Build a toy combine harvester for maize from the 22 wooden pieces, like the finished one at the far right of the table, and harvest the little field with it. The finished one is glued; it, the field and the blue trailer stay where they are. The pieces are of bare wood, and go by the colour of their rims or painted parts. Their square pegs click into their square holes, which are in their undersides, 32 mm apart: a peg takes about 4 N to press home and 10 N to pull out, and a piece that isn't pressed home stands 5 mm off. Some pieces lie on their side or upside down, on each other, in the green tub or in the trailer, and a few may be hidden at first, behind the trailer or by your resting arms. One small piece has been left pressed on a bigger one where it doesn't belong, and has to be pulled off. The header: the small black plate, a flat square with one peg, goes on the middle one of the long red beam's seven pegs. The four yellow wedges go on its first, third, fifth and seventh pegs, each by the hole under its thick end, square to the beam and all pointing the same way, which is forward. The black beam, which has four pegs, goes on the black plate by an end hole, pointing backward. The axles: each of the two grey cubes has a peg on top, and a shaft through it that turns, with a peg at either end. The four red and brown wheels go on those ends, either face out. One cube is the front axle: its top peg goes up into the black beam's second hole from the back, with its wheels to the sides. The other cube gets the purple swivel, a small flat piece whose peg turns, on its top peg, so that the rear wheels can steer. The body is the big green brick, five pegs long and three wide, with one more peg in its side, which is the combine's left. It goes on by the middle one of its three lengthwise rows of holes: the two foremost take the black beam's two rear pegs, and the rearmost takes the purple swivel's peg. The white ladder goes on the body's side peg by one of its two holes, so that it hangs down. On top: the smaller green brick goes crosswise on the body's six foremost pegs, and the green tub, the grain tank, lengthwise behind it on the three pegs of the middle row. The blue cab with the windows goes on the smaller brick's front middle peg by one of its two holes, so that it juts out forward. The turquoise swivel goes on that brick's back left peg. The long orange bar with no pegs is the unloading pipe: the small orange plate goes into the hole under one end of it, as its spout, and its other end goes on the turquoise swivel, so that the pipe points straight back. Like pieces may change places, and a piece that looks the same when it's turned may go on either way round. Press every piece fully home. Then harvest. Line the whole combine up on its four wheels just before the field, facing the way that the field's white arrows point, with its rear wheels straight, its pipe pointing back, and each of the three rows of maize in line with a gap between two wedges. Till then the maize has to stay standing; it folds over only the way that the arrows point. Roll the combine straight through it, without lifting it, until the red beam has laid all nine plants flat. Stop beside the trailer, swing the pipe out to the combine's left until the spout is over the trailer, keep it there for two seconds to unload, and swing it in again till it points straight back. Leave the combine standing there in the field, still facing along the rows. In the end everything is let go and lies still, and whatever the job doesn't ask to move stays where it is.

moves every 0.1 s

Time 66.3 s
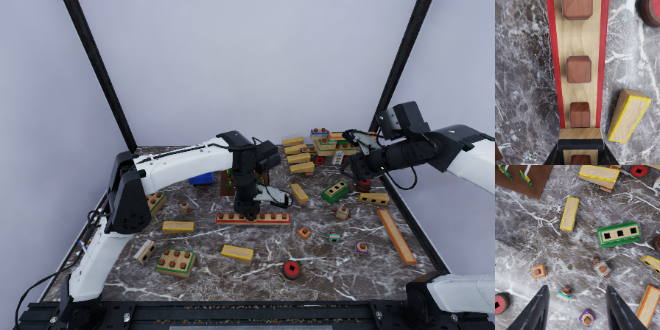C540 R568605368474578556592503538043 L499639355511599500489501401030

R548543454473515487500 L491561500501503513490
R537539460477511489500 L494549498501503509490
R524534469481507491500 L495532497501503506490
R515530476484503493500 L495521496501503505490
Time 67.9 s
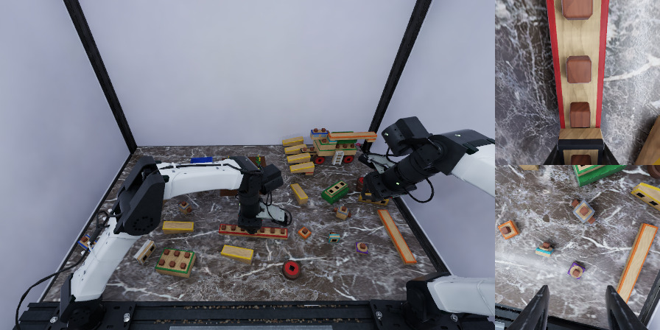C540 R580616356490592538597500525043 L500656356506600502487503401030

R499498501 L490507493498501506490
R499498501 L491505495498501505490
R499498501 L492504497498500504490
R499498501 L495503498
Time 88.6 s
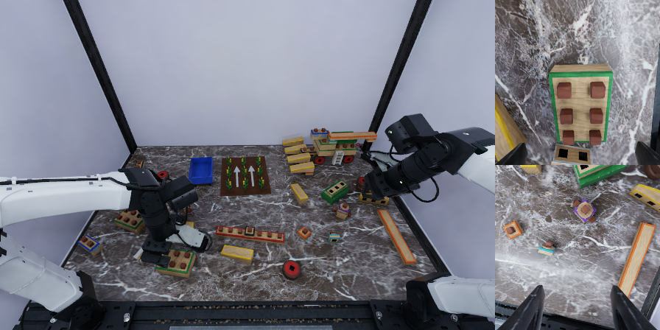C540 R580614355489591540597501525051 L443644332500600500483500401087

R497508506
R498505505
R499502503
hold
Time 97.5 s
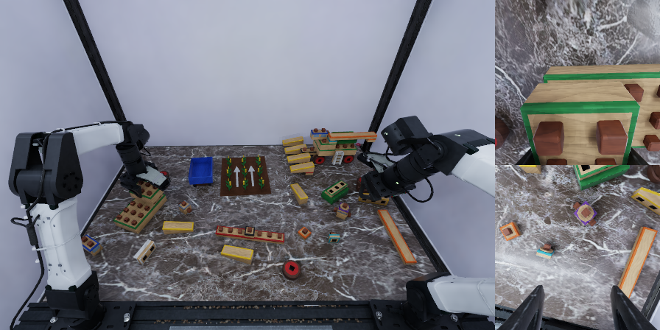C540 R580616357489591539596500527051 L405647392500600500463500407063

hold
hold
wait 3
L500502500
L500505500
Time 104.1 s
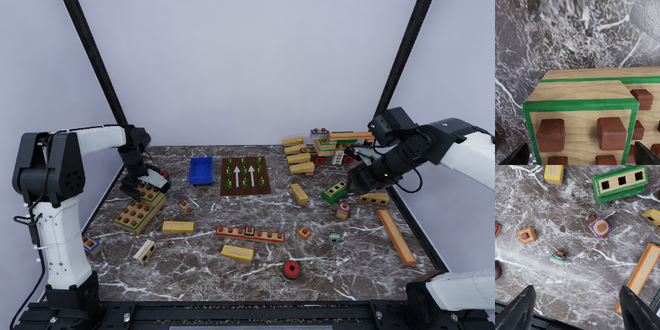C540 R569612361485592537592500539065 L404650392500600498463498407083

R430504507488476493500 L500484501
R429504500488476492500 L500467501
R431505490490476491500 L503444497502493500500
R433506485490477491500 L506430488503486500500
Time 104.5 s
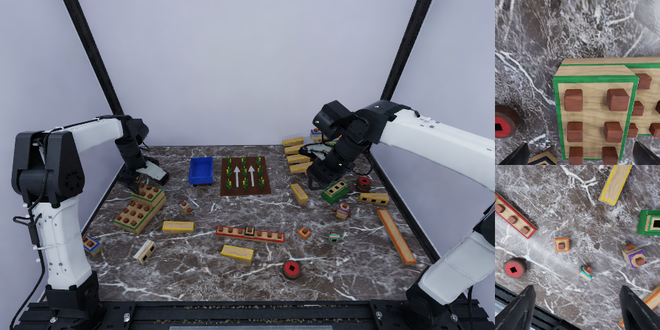C540 R543613364482596523579500561065 L404640395500600503465503406083

R436514478490477490500 L510433473503474498500
R439520474489477489500 L513442464504464497500
R442523467490478488500 L517460458504458495500
R444524464491478488500 L518475459504455493500
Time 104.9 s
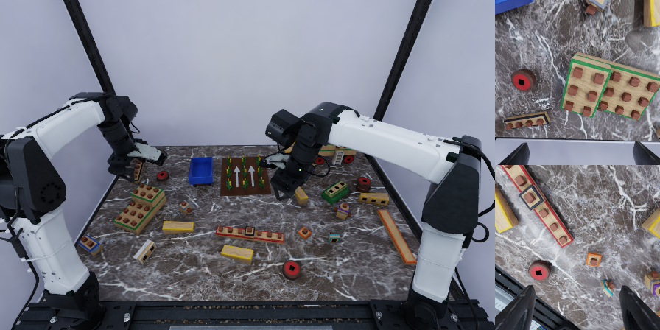C540 R520617358485598513563500577065 L407619387501599514495514401083

R449529459492478488500 L516490460502453491500
R453534456493479488500 L514496464503452489500
R462544456494480488500 L513499468504452487500
R466550457494482488500 L514500471506452486500
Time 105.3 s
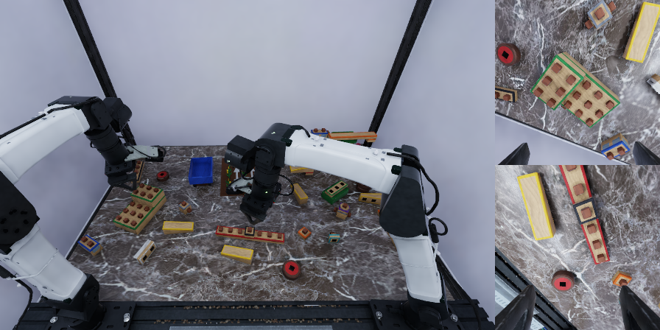C540 R502628346492600505546499589065 L410615374503598519538517409083

R474551462495484490500 L514501474508453485500
R478548468497486492500 L515503477508454483500
R486539480498490495500 L513506481507457483500
R494534488499493497500 L512507485506460483500
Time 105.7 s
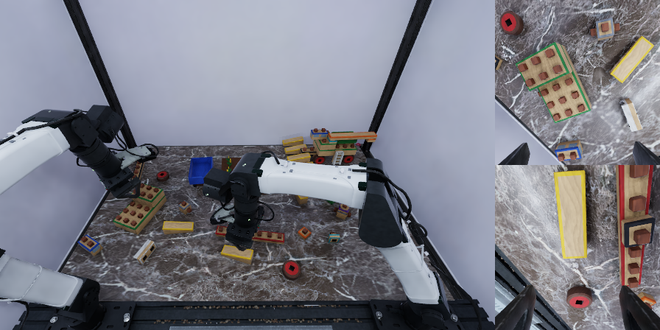C540 R494640336497600501536500593065 L412613364506596529573516433083

R502527495499496497500 L511508489505465484500
R505521496499497496500 L510509491504469485500
R505513498499497497500 L509508494504474486500
R505511497499497497500 L508507496503478487500
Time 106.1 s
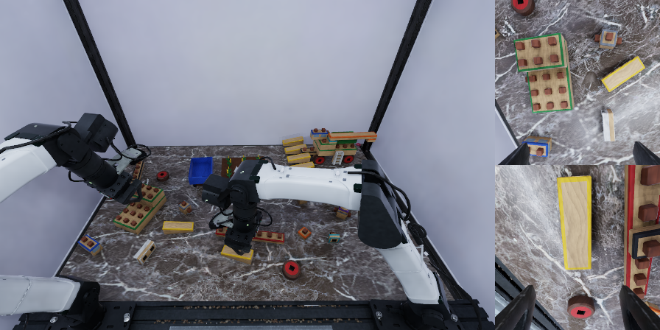C540 R493643336497600502535500594065 L413614358508593535590508458083

R507511497498497496500 L508507498503482489500
R508511496498497495500 L509507499502484490500
R508509496498497496500 L509508501501489492500
R507508497499498496500 L508508504501493495500
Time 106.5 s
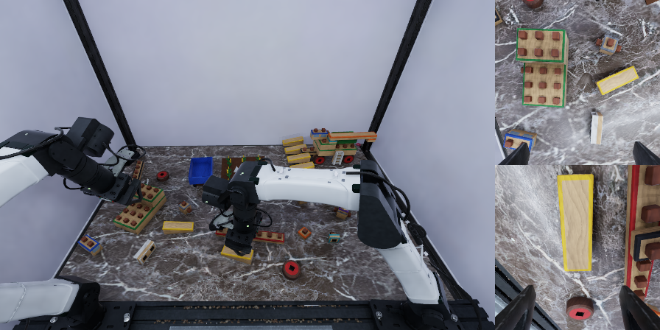C540 R494645336498600501533500594065 L414613356510592539596502471083

R505506498499499497500 L506509506501497496500
R502502499 L506509506
L506509506
L506507506
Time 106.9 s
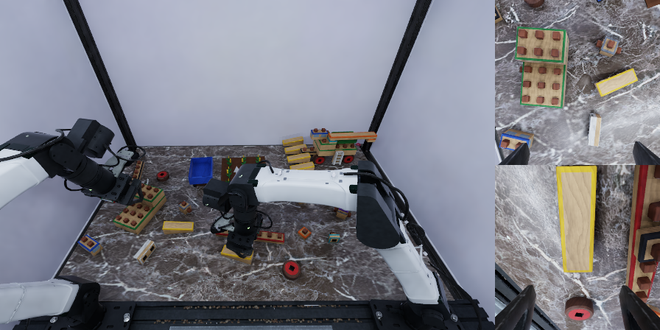C540 R494646336500600500532500595065 L414614356510591539596501473083

L506506505
L505504504
L504503503
L502502501
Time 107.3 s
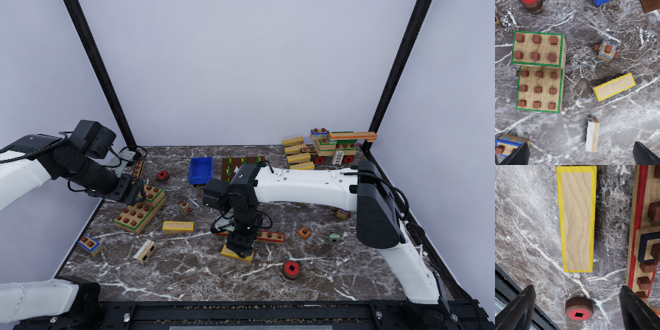C540 R494646336500600500532500595065 L416615357512591541596499473083

L501502500
L500502499
L500502499
hold
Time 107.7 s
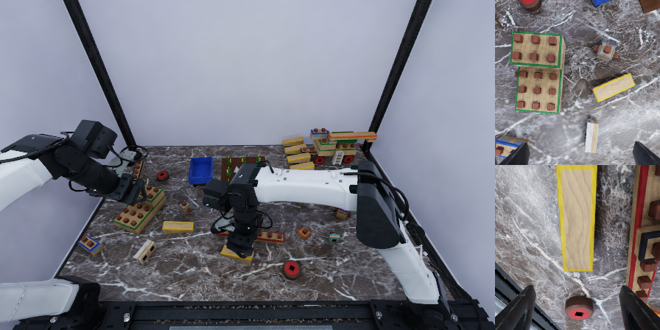C540 R495646335500600500532500595065 L416615358512591540596499473083

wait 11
R500510501
R501521501
R501533501
R502541501
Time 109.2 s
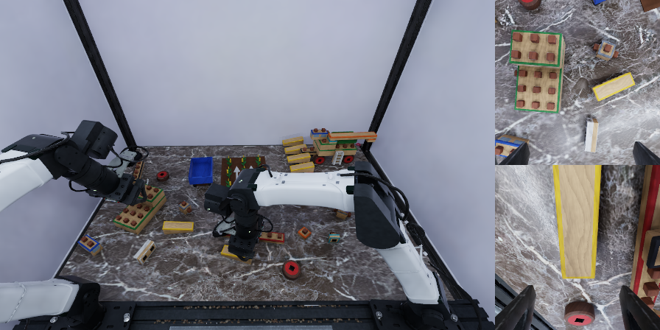C540 R496651335502600500532500595065 L416616357512591540596499473083

R498535503
R497530504
R497521504
R499516503
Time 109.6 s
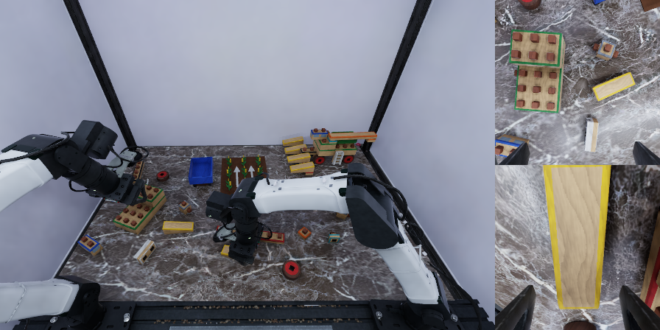C540 R495657335500600500532500595065 L416616357512591539596499473083

R501512502
R502511502
R504512501
R504511501
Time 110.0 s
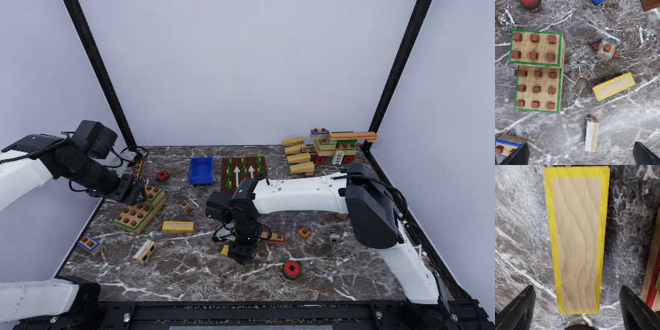C540 R495658335499600501532500595065 L416616357512591539596499473083

R504510501
R502507501
R501503501
hold
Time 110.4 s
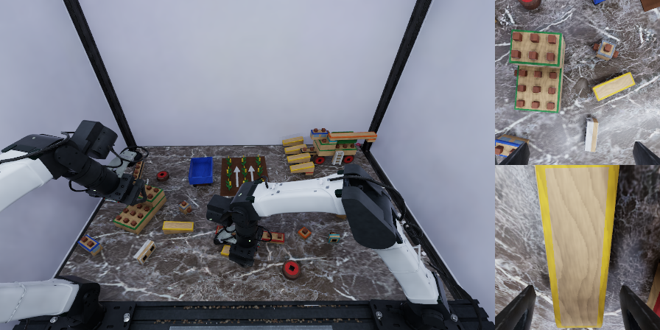C540 R495660335500600500532500595065 L416616357512591539596499473083

hold
hold
hold
R501499500499499500460
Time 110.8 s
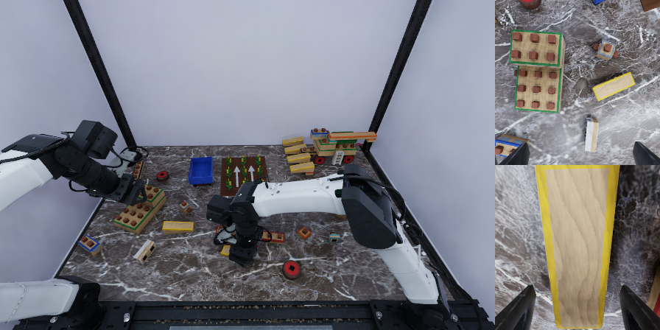C540 R495660335500600500532500595058 L416616357512591539596499473083

R501499500499500500460
R501499500500500500460
R500499500500500500469
R500499500500500500470
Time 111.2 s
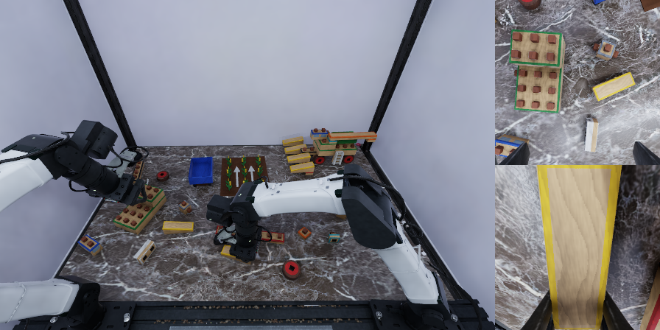C540 R495660335500600500532500595031 L416616357512591539596499473083

R500499500500500500470
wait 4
R500483501
R500467501
R504451504500508500490
R507439508500516501490
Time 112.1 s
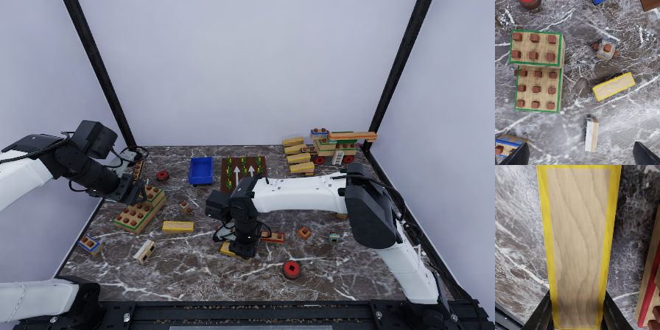C540 R495655336501600500533500594031 L416616357512591539596499473083

R516449512500529501490
R525461514500539501490
R529473515500546501490
R530482514500549501490
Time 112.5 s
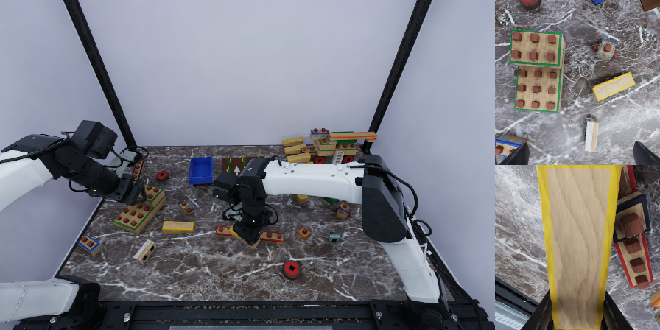C540 R501646341501600500562500579031 L416616357512591539596499473083

R529489512500550500490
R527492512501551501490
R524492512502551503490
R522491513503550504490
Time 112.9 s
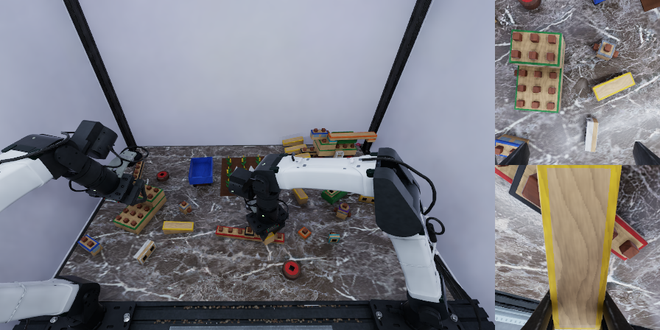C540 R511647344504600497590498544031 L416616357512591539596499473083

R518489513504547504490
R515489512504543504490
R513490509504538504490
R513491508503534503490
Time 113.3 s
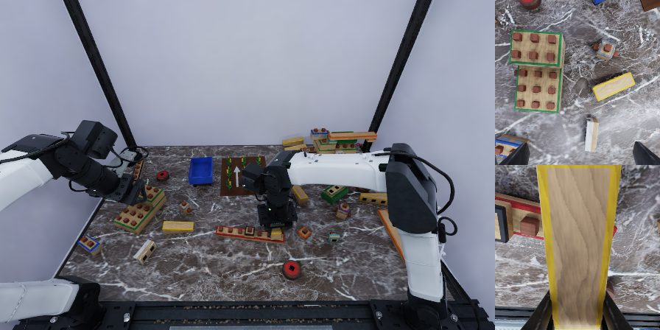C540 R516647347502600498599498511031 L416616357512591539596499473083

R509496507503527503490
R506501506503521503490
R504504506503514503490
R503503506503509502490
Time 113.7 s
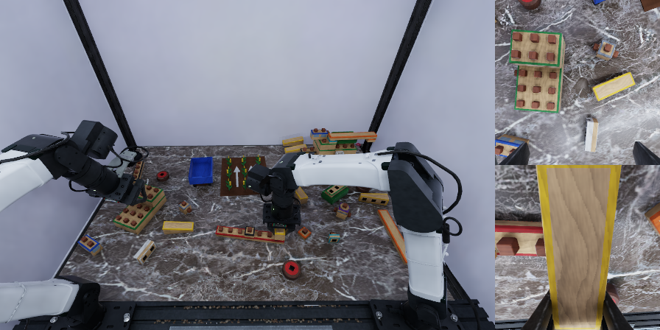C540 R520650348502600497599497490031 L416616357512591539596499473083

R501499509504506503490
R501498510504505503490
R501497507503504502490
R500495505503503502490
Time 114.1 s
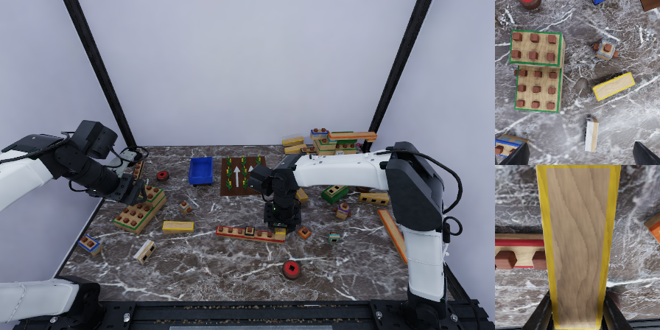C540 R520651349501600498599499487031 L416616357512591539596499473083

R499493504503503502490
R499493503503502502490
R500493502502502501490
R500493502502502501490
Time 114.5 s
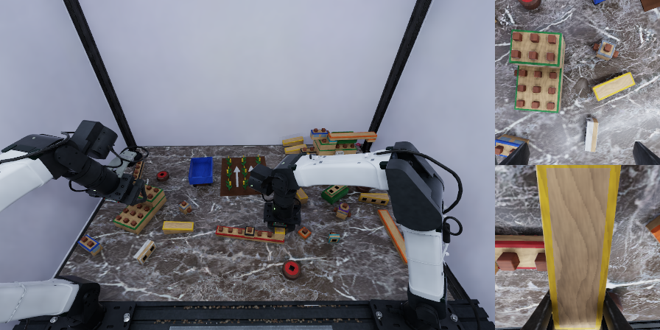C540 R520651350500600499599499487031 L416616357512591539596499473083

R500493502502502501490
R501494502502502501490
R501495501
R501498501
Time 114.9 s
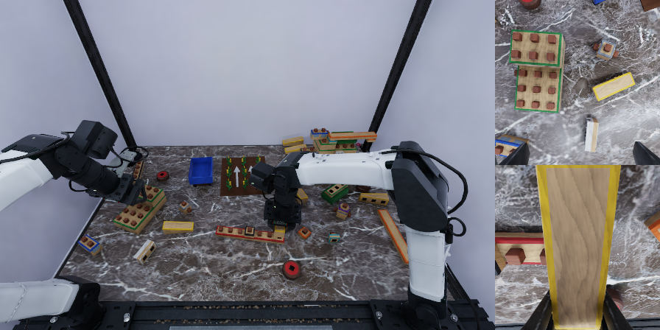C540 R520649350499600500599501485031 L416616357512591539596499473083

hold
R501503500
R501503500
R501502500
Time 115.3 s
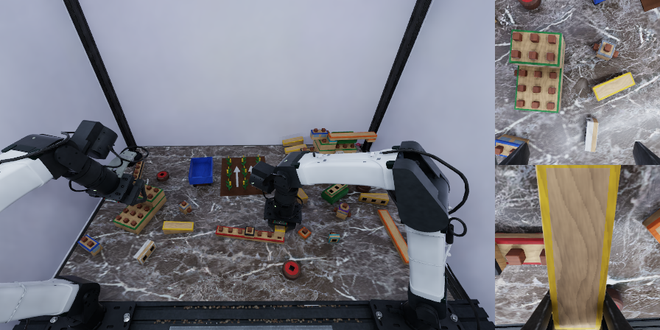C540 R520649350499600501599501485031 L416616357512591539596499473083

R501502500
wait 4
R500504500
R501507501
R501509502
R501511503
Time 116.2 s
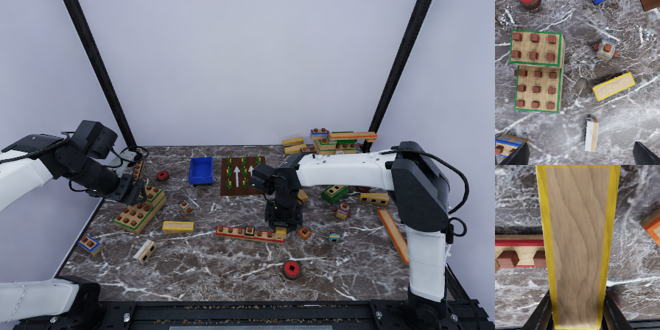C540 R521650350500600500599500485031 L416616357512591539596499473083

R500508503
R500506503
R499505502
R499504502
